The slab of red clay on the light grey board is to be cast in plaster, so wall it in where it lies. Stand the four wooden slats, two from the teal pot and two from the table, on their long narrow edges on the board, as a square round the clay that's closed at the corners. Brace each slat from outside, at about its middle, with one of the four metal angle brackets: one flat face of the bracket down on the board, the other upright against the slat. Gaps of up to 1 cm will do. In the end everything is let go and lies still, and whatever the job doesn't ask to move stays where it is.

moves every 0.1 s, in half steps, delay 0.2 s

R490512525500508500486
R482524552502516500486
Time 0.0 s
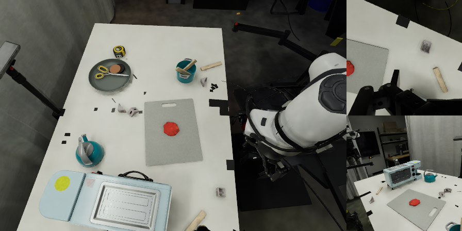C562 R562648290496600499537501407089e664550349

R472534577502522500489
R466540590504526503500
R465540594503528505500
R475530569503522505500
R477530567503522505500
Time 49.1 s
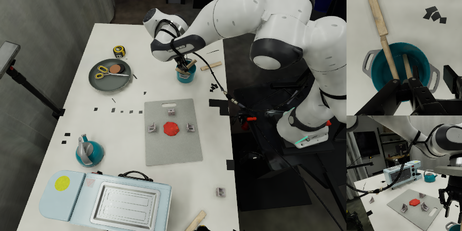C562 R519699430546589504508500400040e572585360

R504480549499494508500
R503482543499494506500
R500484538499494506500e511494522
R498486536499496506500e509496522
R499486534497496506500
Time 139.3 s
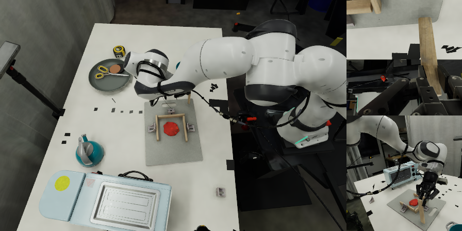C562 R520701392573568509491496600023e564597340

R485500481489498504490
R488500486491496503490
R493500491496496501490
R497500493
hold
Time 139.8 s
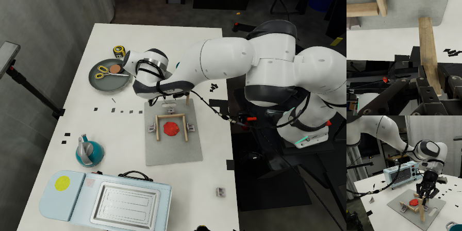C562 R519701391571570507491499600023e564597340

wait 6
R500504500
R500510500
R500514500
R500518500
R500518500e494518489
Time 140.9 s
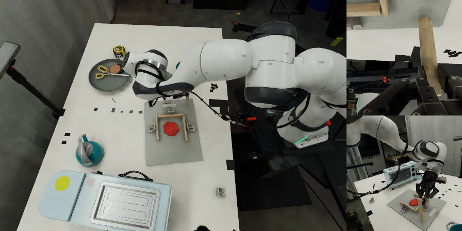C562 R518701390571570507490500599023e564597339

R498518502e494518487
R497512504
R495508503
R496504501
R496502501
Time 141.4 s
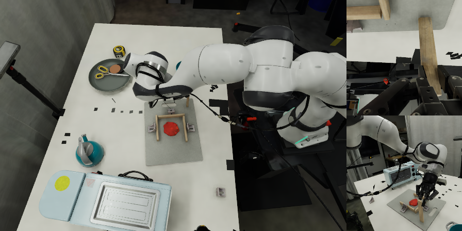C562 R519703390572570506491501600023e564600338

R498502502
hold
hold
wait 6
R500500502500500502540
R500500500500500502540
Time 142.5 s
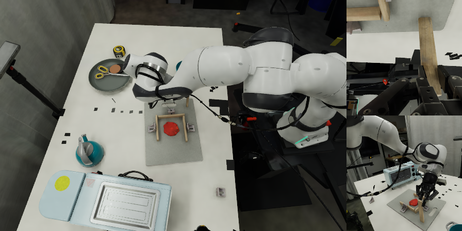C562 R519704390572569507490500600023e563600337

R500500500500500500540
R502500498500500500540
R493490495500494500540
R485480494500490500531
R473470490500478498522
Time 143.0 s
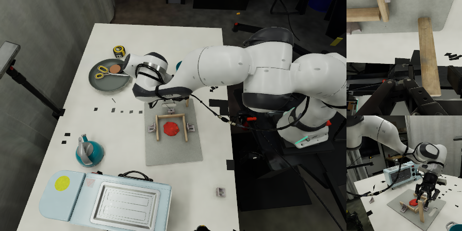C562 R518704390571570507490500599055e563600337

R467458489503468496514e505500468
R471458489503456494505e509494457
R477460490505450491500
R489472490507446491500
R501482492507444491500
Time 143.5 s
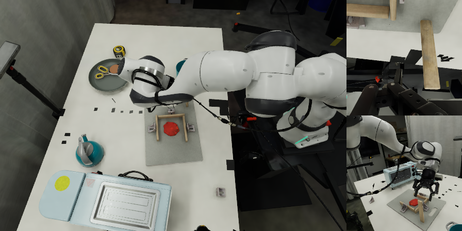C562 R513699387569570518474501597082e564600332

R515488494505444491500
R523488494504444490500
R530486492504444490500
R532484491503444492500
R534484489503444492500
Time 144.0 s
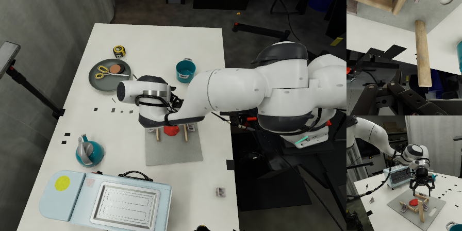C562 R510699385562566542445499583082e568598321

R534486487501444494500
R536486487501444494500
R536486487501444494500
R536488487501444494500
R536488487501444494500
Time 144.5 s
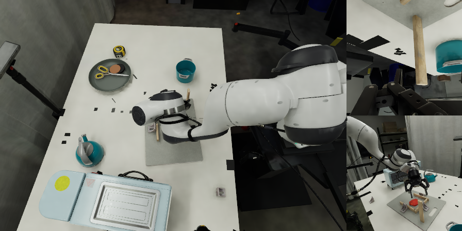C562 R512699383545561565419498558082e577590310

R536490487501444494500
R536492487501444494500
R535496493501444496500
R535502497500446498500
R533510509500454500500
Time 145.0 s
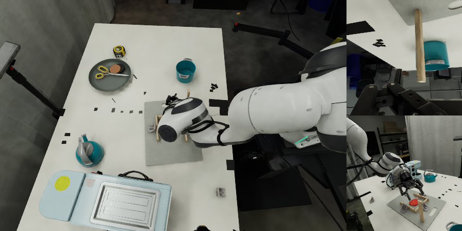C562 R515698382518556581402500522082e588582303

R528514514500462500500
R521510511500474500500
R512508512500484502481
R502506510500490502481e498492510
R498506512501492504485e495496509
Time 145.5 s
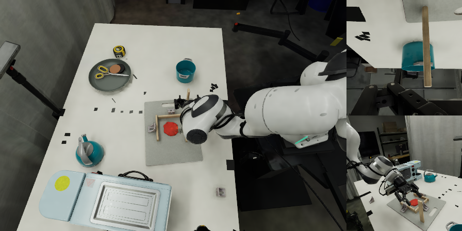C562 R520701385497555584400502496081e594578299

R496508514501492504495
R495510517
R495510519
R493510519
R492506515
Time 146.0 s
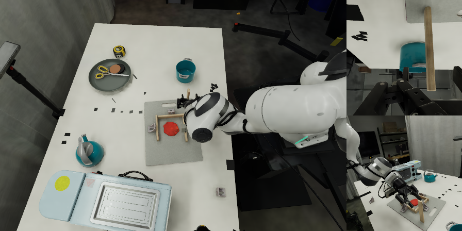C562 R520702387494554584400501491065e594579299

R493504509
R491502505
R491500503
R491500503
R491500503
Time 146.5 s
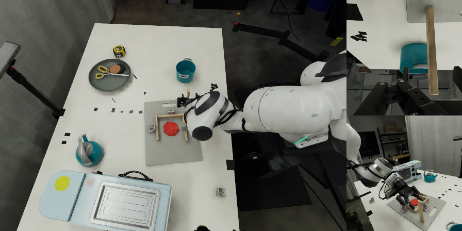C562 R521703389493554584400502491065e593580299

R491500503
R494500501
R496500499
R497502495
R499502494
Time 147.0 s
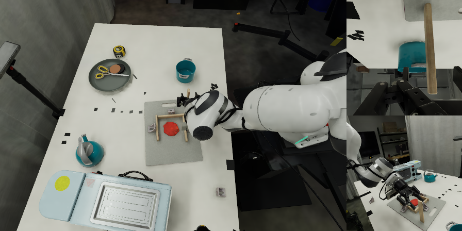C562 R520703390492554584400500490065e592580300

R501502496
hold
hold
hold
hold
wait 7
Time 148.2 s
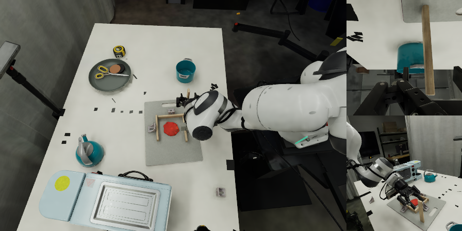C562 R519703389492554584400500490065e592580300

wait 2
R504498501500502498460
R504498501500502498460
R502498500500502498460
R500498498500500498460
R500500500500500500460
R500500500500500500468
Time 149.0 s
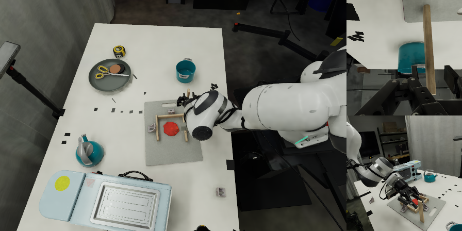C562 R520703389492554584400500491042e592579301

R500500500500500498477
R500500500500500498486
R500500500500500500490
R498500500500500500490
R500478498500500500490
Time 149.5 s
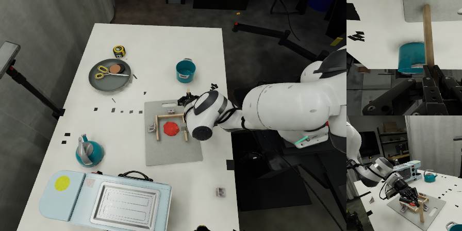C562 R520703389492554584400500491010e592579301

R503456496
R498434488495496491490
R495420477492494485490
R492428462484490473490
R487442451479488464490
R480456446474486460490
R474466443472484457490
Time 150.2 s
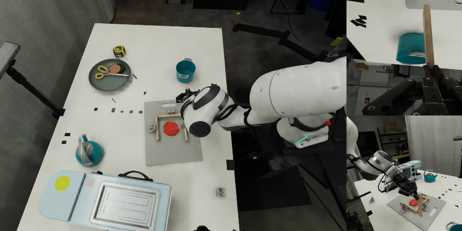C562 R518693387495556582401510487010e597571307

R470474445472482457490
R468480446472480457490
R466484446474480458490
R466490446474480458490
R466496446474478460490
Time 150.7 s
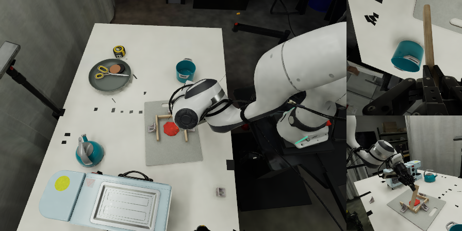C562 R514686377504570572410533473010e599562319

R466500446474476460490
R466506448474476460490
R466510448474476461490
R466518448474476461490
R463526450475476464490
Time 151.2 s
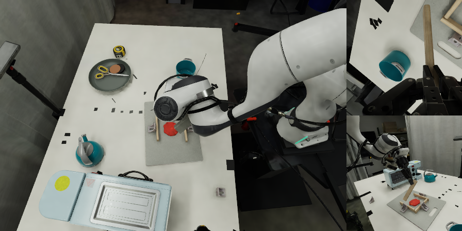C562 R508683367514580558427548452010e597562323

R461536451475474464490
R459546453475474464490
R459554453475474464490
R459560453473474463490
R457566451473474465490
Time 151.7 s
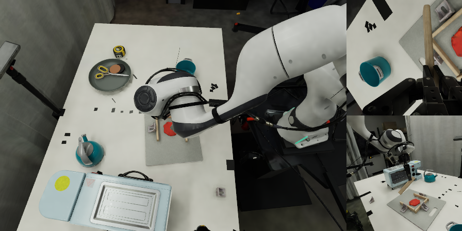C562 R503682357524587544448550430010e591565326

R457570451473474465490
R457574451471474467490
R457580451471474467491
R457586451468474469490
R457592449468474471491
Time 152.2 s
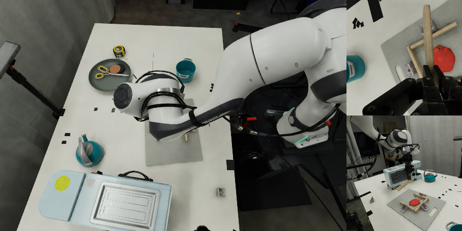C562 R497685348535589530472541413010e582574327

R459598449466474472490
R460604447466474472491
R460610447466474472490
R460614447466476474490
R465618454469478477491
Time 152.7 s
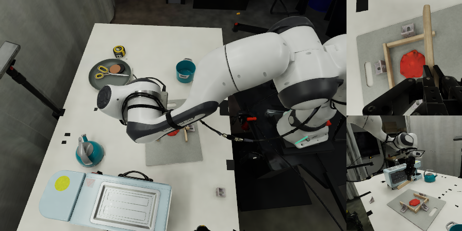C562 R491692339545588516495520402010e571587330

R470622459473482480490
R478622470484488485491
R485620477491494491490
R495618483499498494491
R502610484
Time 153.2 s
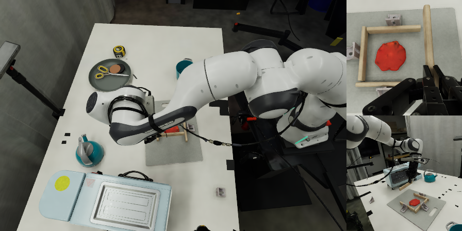C562 R486701333553585505510500400010e562606334

R506594487503502494491
R510590487503502494491
R510586489503504496491
R512586490503504496491
R514586490503504496491
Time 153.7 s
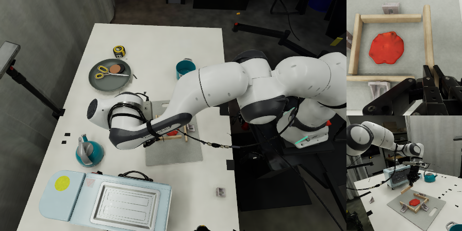C562 R484709332553584505512499401010e560615335

R512586490505504497491
R512588490505504497490
R510590489
R512584490
R512578490
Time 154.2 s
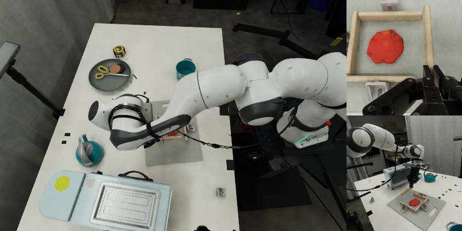C562 R484712332554584505511498401010e559617335

R512572490
R512570490
R512568490
R514568488505504497491
R514566490505504497491
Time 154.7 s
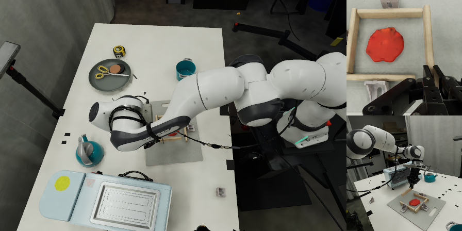C562 R484714332554584505512498401010e559620335

R509554493504504499491
R505536495
R500514498
R498496500
R498488502
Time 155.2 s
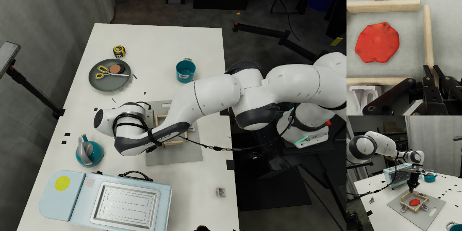C562 R486723331555583505510499401010e559625335

R500490502
R503492505
R506494503
R506494501
R506494501
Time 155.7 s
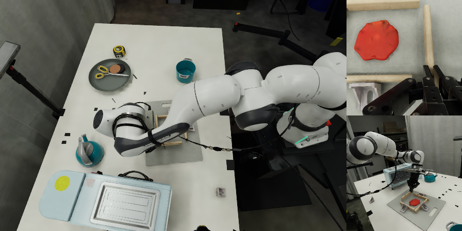C562 R485723330554584505510500400010e559625335

R506494499
R508496501
R508498501
R506498501
R504500501
hold
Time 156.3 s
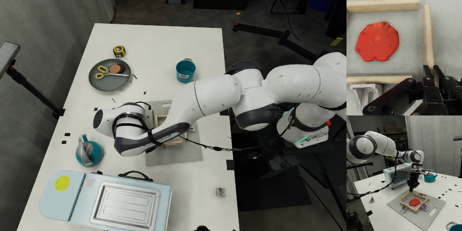C562 R485722331555584505509500400010e559625335

hold
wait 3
R499504504
R503506509
R506510513
R505512517
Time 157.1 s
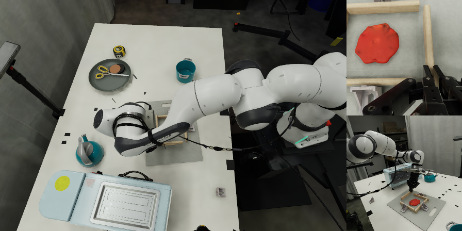C562 R486722331555583505509500400010e559624334

R504508513
R504508513497498504491e502470498
R504508513e502468498
R504506511
R506506511
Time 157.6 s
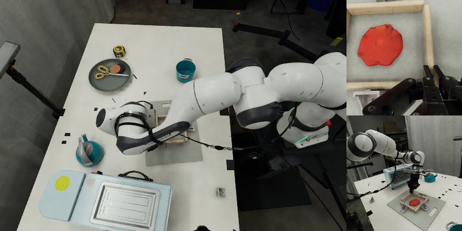C562 R487724333555583505509500400010e559622335

R505508509
R503508507
R501508506
R499506504
R498504502
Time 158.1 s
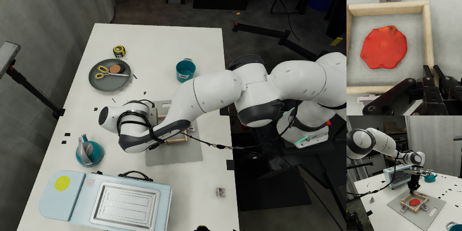C562 R488725335555583505509500400010e559619335

R496502501
R496502501
R496502499
R496502499
hold
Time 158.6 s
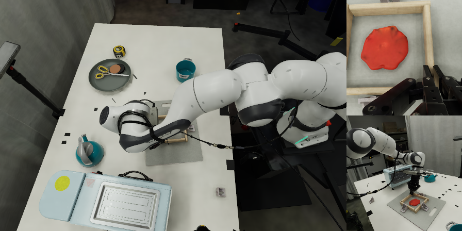C562 R489725335555584505509500400010e559618335

hold
hold
hold
R500500500500500500529
R500500500500500500529
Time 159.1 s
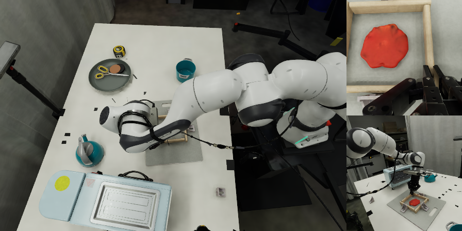C562 R488726335554584505510499400010e559618335

R500500500500500500528
R500500500500500500518
R502492500500500500509
R504482501
R506460501
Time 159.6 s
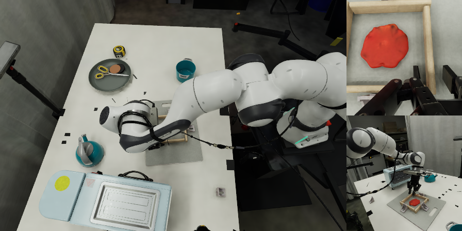C562 R488726335554584505510499400038e560617335

R506440501
R517426493502500502500
R529420482501502504500
R550440463501502508533
R569460448502504512533
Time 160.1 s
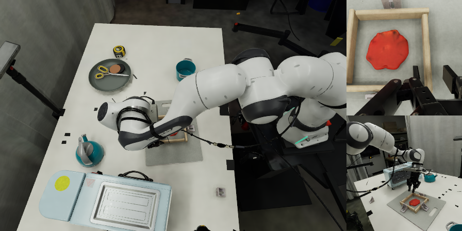C562 R488720335553585505510499400039e560613334

R579478446502504512530
R590490441502506514521
R592494439501508516512
R592496439503510519500
R574492455502510514500
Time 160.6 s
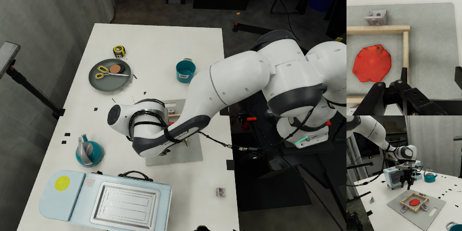C562 R497713325546589505511500401070e569591328

R570490452502510514500
R569492450501510516500
R570494442501510518500
R556492450502508514500
R557490446502508514500
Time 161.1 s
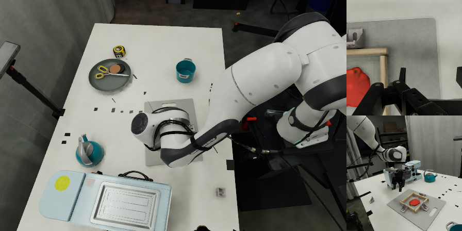C562 R511714316537593504508501400072e579578325

R556490442500508516500
R561492435499508518500
R549492445500508516500
R552490441500508516500
R552490437499508518500
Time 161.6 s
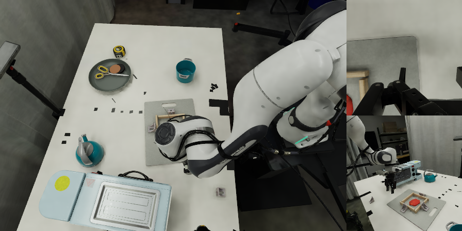C562 R523715307528596503505502400072e588569322

R557490430499508520500
R545490442498508516500
R548488441498508516500
R548488439498508516500
R553490429497508518500
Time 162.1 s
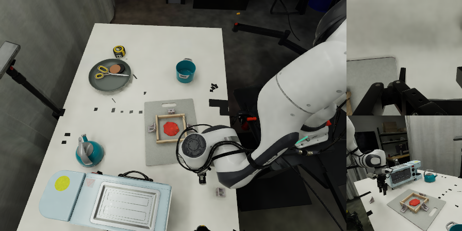C562 R534716297519598503503502400072e596564321

R540488439498506514500
R542490436498506516500
R545492434497506518500
R547494430499506518500
R547504434500506516500
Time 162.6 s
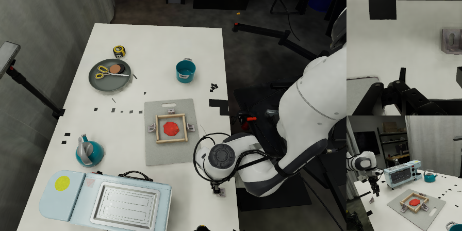C562 R545716288510600501500501400072e603560319

R538512439500504514500
R517526456498504510500
R499536469499502508500
R485534477
R481538479
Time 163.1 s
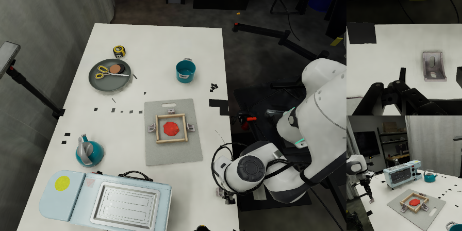C562 R555719280502600500497500400072e607560315

R479538477
R480538473
R480534473
R478528470
R477526468
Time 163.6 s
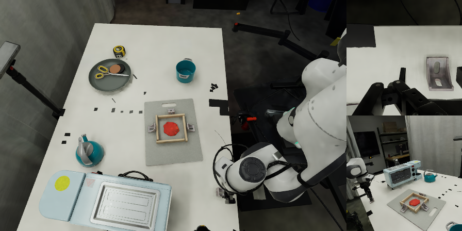C562 R556724281500600501498501400072e605562312

R475526468
R475528466
R477528468
R477524468
R477518468
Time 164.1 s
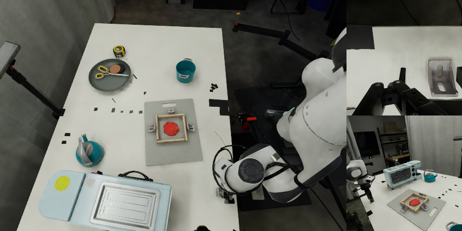C562 R556727281500600501498501400072e603564311

R477514466
R477512466
R479510466
R480510473
R485508481
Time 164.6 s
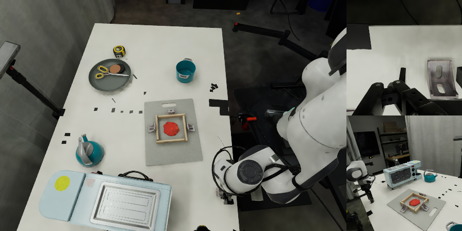C562 R555729280500600501498501400072e601566310

R491506491
R499502496
hold
R506496501
R506494503
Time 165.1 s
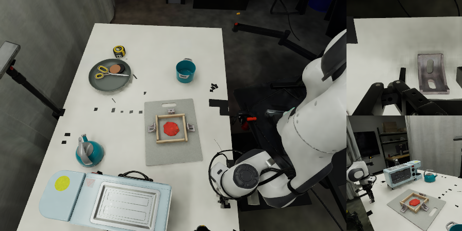C562 R552730277499600499497499400072e599568308

R504494503
R504494503
R502494502
R502494502
R502494500
